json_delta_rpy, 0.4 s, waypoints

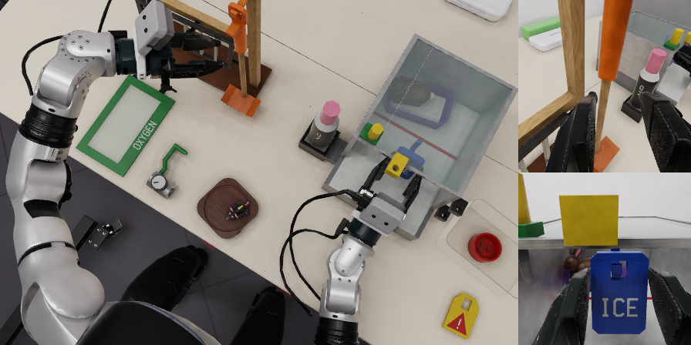R 420 -131 128, 98 -1 19, -1 -100 0, 43. L 390 190 218, 63 -75 -23, -74 -66 11, 32. Camera 145 -36 849, 20 12 -97, 52 -85 0

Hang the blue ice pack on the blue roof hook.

{"right": {"position": {"x": 7.7, "y": 1.1, "z": -5.3}, "rotation": {"roll": 0.3, "pitch": -0.3, "yaw": 0.2}, "grip": 0.00}, "left": {"position": {"x": 0.1, "y": -0.2, "z": 0.1}, "grip": 0.41}}
